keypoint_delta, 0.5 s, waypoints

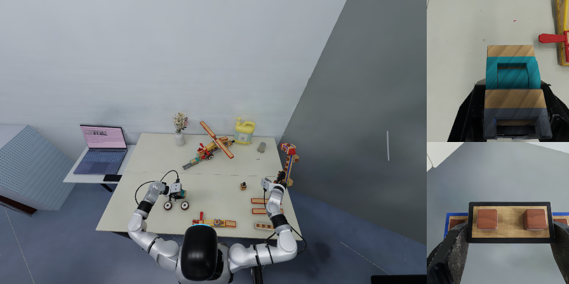R 370 793 416, 51 33 80, -3 -92 40, 63. L -187 921 376, 68 73 7, 2 8 -100, 31. Camera 1066, 0 76 65, 100 1 0

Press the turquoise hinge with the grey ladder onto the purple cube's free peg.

R490473513502348551455434499 L548513463560397571550413505
